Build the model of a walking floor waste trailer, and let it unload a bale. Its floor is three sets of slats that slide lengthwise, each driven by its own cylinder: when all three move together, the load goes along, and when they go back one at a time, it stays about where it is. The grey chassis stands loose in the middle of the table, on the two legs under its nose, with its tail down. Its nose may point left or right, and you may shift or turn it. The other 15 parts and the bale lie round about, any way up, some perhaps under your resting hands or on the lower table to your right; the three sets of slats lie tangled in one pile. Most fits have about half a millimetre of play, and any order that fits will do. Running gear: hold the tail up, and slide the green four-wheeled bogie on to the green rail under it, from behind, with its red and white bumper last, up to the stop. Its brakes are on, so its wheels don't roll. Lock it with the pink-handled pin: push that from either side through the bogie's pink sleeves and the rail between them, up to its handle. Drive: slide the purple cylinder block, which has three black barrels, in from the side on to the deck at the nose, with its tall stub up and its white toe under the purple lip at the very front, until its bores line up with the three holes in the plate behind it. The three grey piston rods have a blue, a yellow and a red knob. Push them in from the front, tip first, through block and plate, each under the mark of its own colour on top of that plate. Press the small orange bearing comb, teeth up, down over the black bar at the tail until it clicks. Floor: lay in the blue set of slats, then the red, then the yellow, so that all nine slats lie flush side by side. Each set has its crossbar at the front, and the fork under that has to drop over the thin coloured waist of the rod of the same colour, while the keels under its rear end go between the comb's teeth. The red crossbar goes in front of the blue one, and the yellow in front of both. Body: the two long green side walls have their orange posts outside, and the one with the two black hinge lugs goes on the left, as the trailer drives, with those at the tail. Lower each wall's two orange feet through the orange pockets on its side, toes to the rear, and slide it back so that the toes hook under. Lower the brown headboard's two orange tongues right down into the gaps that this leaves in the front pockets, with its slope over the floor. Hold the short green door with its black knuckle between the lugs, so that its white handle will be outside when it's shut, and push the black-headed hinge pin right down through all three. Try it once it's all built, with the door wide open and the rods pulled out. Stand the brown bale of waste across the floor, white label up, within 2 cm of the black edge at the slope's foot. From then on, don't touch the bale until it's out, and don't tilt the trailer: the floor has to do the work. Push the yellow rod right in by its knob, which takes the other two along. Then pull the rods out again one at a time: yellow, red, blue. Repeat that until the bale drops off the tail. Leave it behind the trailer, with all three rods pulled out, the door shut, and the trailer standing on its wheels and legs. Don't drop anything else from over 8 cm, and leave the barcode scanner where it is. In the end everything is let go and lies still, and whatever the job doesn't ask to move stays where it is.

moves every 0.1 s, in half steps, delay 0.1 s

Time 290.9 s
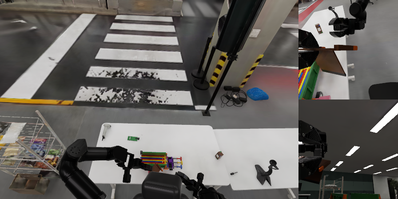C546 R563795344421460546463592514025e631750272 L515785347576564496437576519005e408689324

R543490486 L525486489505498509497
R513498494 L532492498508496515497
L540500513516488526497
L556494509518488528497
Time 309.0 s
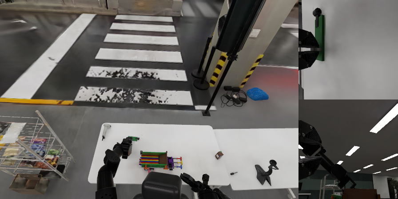C546 R570793341420461546463592514025e635746271 L464844442508571570401500511006e448741333

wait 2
L500472498
L499446496498498500495
L507420477491494493495
L524412452484490486495
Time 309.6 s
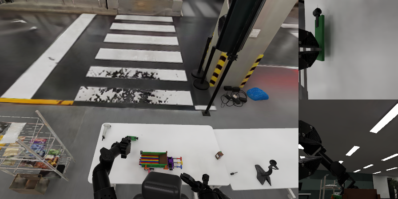C546 R570793341420461546463592514025e635746271 L461838440505573568400499509006e439736334

L521412435477486483495
L524416426475484479495
L522426426475482479495
L517436429475480481495
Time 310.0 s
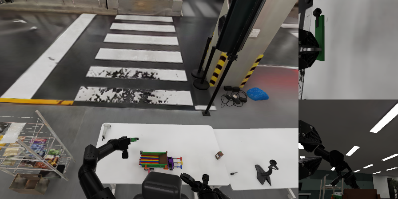C546 R570793341420461546463592514025e635746271 L463823426506583556401511495006e421724331

L519452433475482481495
L513462436473482481495
L509478436474480483495
L508484440476480483495
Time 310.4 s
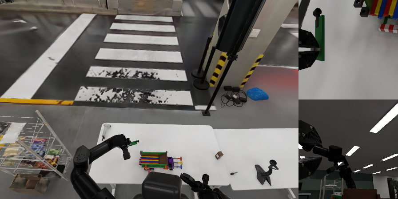C546 R570793341420461546463592514025e635746271 L465815411511591539405521477006e413719326

L510492438473480481495
L508494438474480483495
L508494438474480483495
L508494438473480481495
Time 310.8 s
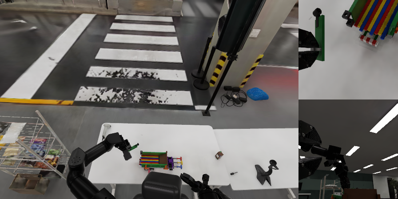C546 R570793341420461546463592514025e635746271 L467813398518596523413526458006e409718322

L504494439474480483495
L504494439474480483495
L508496438472480484495
L506496439472478484495e483492480
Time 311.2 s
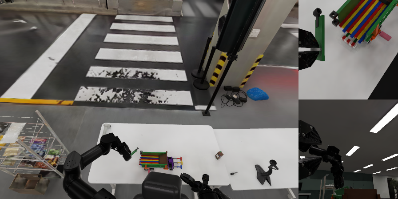C546 R570793341420461546463592514025e635746271 L468812385528596507424526441006e405718317

L506496439474478483495
L502498437474480483495
L506506437472480484495
L506514439472480484495
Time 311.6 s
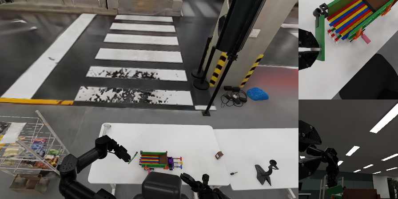C546 R570793341420461546463592514025e635746271 L469811373540591493438521425006e401718313

L506530443472480484495
L503542445472480484495
L501554449472480484495
L504560455474480485495
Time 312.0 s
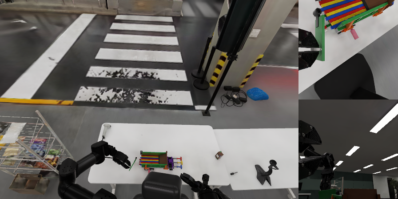C546 R570793341420461546463592514025e635746271 L470817361553583482452512413006e400721310

L502546469483486492495
L503542477487490494495
L506542483489492491495
L503546479487492494495
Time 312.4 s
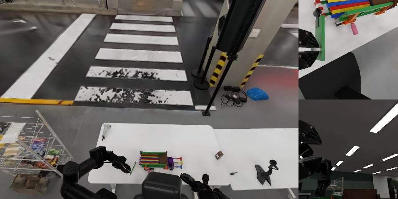C546 R570793341420461546463592514025e635746271 L471826356560576477461504408006e402727310

L500534486491494495495
L501526494
L502524498
L502522500
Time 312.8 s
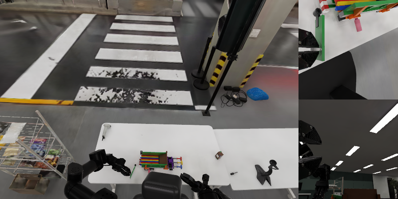C546 R570793341420461546463592514025e635746271 L471833353563574476464500407006e405732311

L502518500
L502516500
L502516500
L502516500
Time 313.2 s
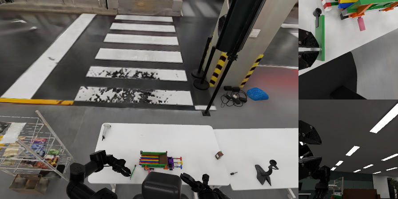C546 R570793341420461546463592514025e635746271 L471837353563574476464500407006e407734311

L502514500
L502508500
hold
hold
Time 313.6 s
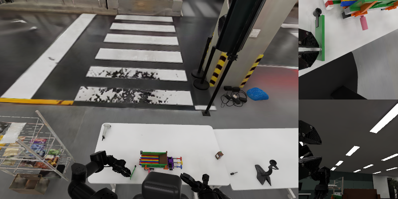C546 R570793341420461546463592514025e635746271 L471839353563574476464500407006e409735312

L504498499
hold
hold
hold
hold
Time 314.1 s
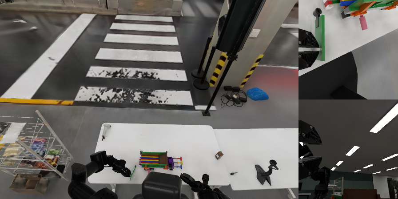C546 R570793341420461546463592514025e635746271 L471839353563573476464500407006e409736312

L500506502
L500512502
L500516500
L500516498500498500495
L500510498
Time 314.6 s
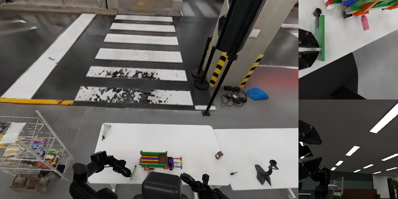C546 R570793341420461546463592514025e635746271 L472841354563573476464501407006e410737313

L498504498
L500500500
hold
hold
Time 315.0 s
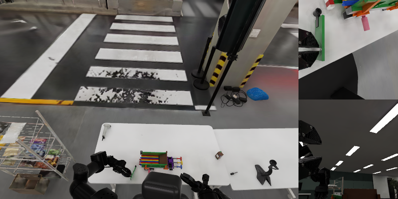C546 R570793341420461546463592514025e635746271 L472841354564573476464501407006e411737313

hold
hold
L498500500500500500524
L498500500500500500524
L498500500500500500520
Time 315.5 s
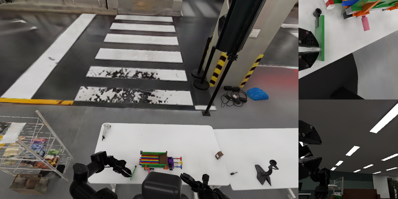C546 R570793341420461546463592514025e635746271 L472841354564573476464501407015e410737313

L500500500500500500508
L479478507
L459456514
L464452517501488504500
